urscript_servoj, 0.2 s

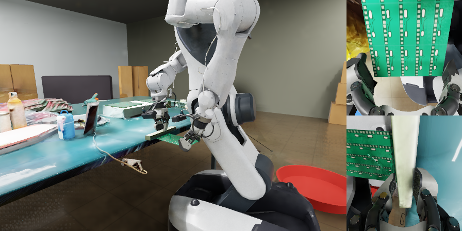R joints -31 -114 -25 -61 -16 11 65, 122 205 25, -15 7 -99, 98 -10 -16, 29. L joints 157 -65 -73 -108 77 17 -2, -49 237 -15, 41 -6 -91, -13 -99 1, 112. Camera -419 1024 316, 49 -84 -21, -86 -50 0
servoj([-0.5386, -1.9938, -0.4423, -1.0579, -0.2721, 0.2004, 1.1354]) # right
rq_move(194) # right
servoj([2.7358, -1.1406, -1.2777, -1.8836, 1.3433, 0.2896, -0.0368]) # left
rq_move(19) # left

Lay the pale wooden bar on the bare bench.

servoj([-0.5497, -1.9874, -0.4349, -1.0602, -0.2761, 0.2043, 1.1414]) # right
rq_move(226) # right
rq_move(69) # left
